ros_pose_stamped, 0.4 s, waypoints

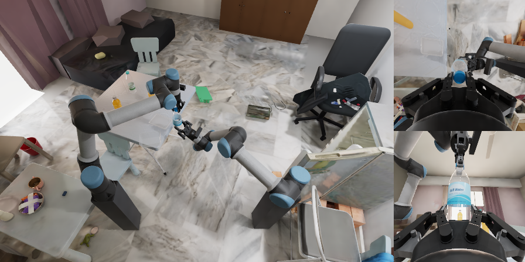R 431 126 916, 36 77 53, 91 -42 0, 59. L 436 131 1062, 0 0 -100, -34 -94 0, 30. Camera -540 0 2066, 62 -1 -79, -1 -100 0
right_pose: {position: {x: 0.4308, y: 0.1255, z: 0.9160}, orientation: {x: -0.409, y: -0.262, z: -0.737, w: 0.470}}
right_gripper: {position: 0.0594}
left_pose: {position: {x: 0.4356, y: 0.1311, z: 1.0623}, orientation: {x: -0.985, y: 0.173, z: 0.001, w: 0.001}}
left_gripper: {position: 0.0302}

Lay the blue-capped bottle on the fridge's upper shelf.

right_pose: {position: {x: 0.4319, y: 0.1255, z: 0.9129}, orientation: {x: -0.412, y: -0.263, z: -0.735, w: 0.469}}
right_gripper: {position: 0.0199}
left_pose: {position: {x: 0.4356, y: 0.1302, z: 1.0634}, orientation: {x: -0.985, y: 0.173, z: 0.001, w: 0.000}}
left_gripper: {position: 0.0633}
